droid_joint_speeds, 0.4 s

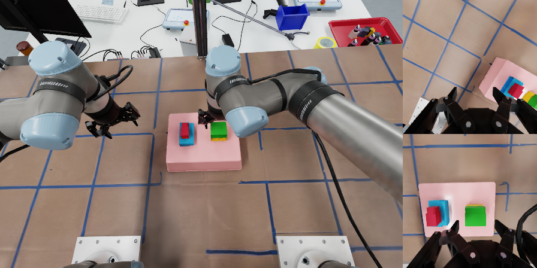R joints 110 -77 99 -112 -91 20, 483 -59 184, 0 0 -100, 0 -100 0, 87. L joints -87 -85 -109 -76 90 -25, 451 264 243, 0 0 -100, 47 -88 0, 87. Camera 173 -25 802, 41 5 -91, -1 -100 -5

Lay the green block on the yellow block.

[-0.22, -0.23, 0.12, 0.10, 0.00, -0.04, 0.00, 0.00, 0.00, 0.00, 0.00, 0.00, 0.00, 0.01]
